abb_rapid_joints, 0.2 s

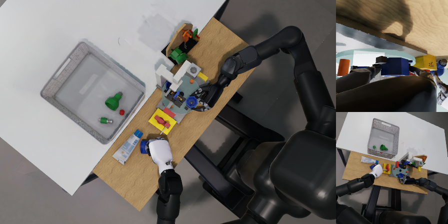R joints -53 -48 83 -4 -104 5 -35, 378 -70 53, 59 49 -64, -64 77 0, 47, tips -31 90 162, -35 154 177, -32 94 110, -52 98 108, -68 101 103. L joints -31 50 -43 -32 63 -2 -42, 388 175 47, 32 22 -92, 58 -81 1, 49, tips -7 103 161, -6 175 166, 9 105 109, 27 109 111, 48 115 108. Camera 356 140 1351, 6 -8 -99, -81 -59 0
T_ROB_R: MoveAbsJ [-53.5,-48.1,83.3,-4.3,-103.5,4.6,-35.3], vmax, fine, tool0;
T_ROB_R: g_MoveTo 47.5;
T_ROB_R: Set_thumb [-30.5,90.1,161.9];
T_ROB_R: Set_index [-34.8,154.2,176.5];
T_ROB_R: Set_middle [-31.9,93.9,110.4];
T_ROB_R: Set_ring [-51.7,97.7,107.6];
T_ROB_R: Set_little [-67.6,101.1,103.0];
T_ROB_L: MoveAbsJ [-31.2,50.0,-43.0,-32.2,62.6,-1.6,-41.6], vmax, fine, tool0;
T_ROB_L: g_MoveTo 49.4;
T_ROB_L: Set_thumb [-6.9,103.4,161.1];
T_ROB_L: Set_index [-6.0,175.0,166.4];
T_ROB_L: Set_middle [9.1,105.5,109.0];
T_ROB_L: Set_ring [27.3,109.5,110.8];
T_ROB_L: Set_little [47.8,115.2,108.1];

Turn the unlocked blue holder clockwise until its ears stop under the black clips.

T_ROB_R: MoveAbsJ [-53.5,-48.0,83.0,-4.2,-103.6,5.1,-35.8], vmax, fine, tool0;
T_ROB_R: g_MoveTo 45.0;
T_ROB_R: Set_thumb [-30.5,89.9,162.0];
T_ROB_R: Set_index [-34.8,154.9,176.5];
T_ROB_L: g_MoveTo 47.0;
T_ROB_L: Set_thumb [-6.8,103.6,161.1];
T_ROB_L: Set_index [-6.0,175.4,166.4];
T_ROB_L: Set_little [47.8,115.2,108.0];
